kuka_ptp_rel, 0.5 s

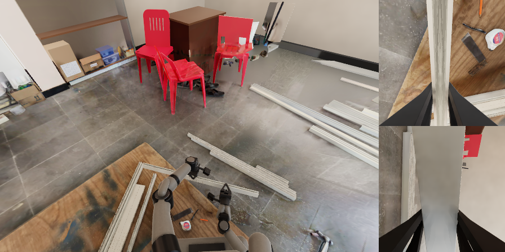R joints 24 27 -30 -127 -91 46 -10, 461 -144 238, 97 -21 -15, 14 -4 99, 40. L joints -68 8 -71 -53 -9 16 -79, 532 65 252, -14 3 -99, -95 29 14, 18. Camera -48 72 1340, 70 1 -71, -1 -100 -3

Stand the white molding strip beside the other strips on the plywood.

R: PTP_REL {A1 0.00, A2 -0.15, A3 0.02, A4 0.10, A5 -0.23, A6 0.01, A7 -0.20}
R: GRIP(64.9)
L: PTP_REL {A1 -0.11, A2 -0.01, A3 -0.16, A4 -0.09, A5 0.24, A6 0.12, A7 0.07}
L: GRIP(0.0)
